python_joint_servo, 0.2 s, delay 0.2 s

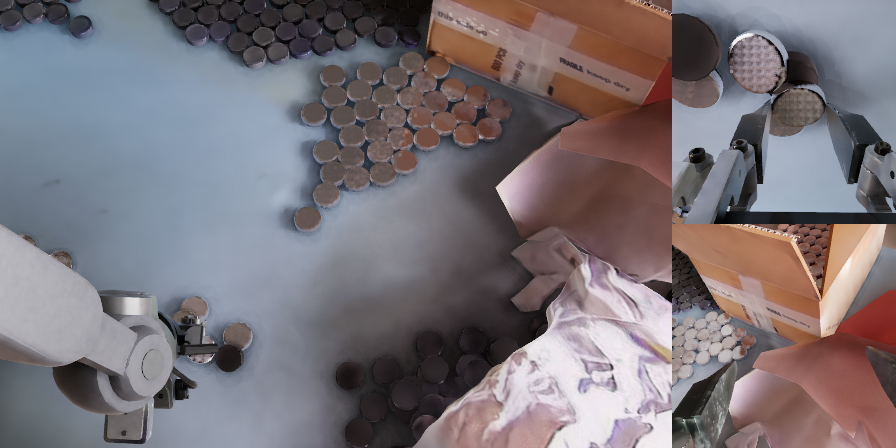R joints -39 -7 1 119 100 -23 12, 541 -321 294, 78 25 -57, 28 -96 -3, 88. L joints 123 61 -41 -130 28 24 29, 341 239 28, 36 3 -93, -8 100 0, 36. Camera 102 13 977, 39 5 -92, 13 -99 0
right.servo_j([-0.688, -0.114, 0.025, 2.077, 1.748, -0.405, 0.210])
right.gripper.move(0.088)
left.servo_j([2.154, 1.058, -0.724, -2.275, 0.488, 0.419, 0.514])
left.gripper.move(0.036)

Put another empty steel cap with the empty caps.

left.servo_j([2.116, 1.051, -0.721, -2.294, 0.480, 0.401, 0.517])
left.gripper.move(0.027)
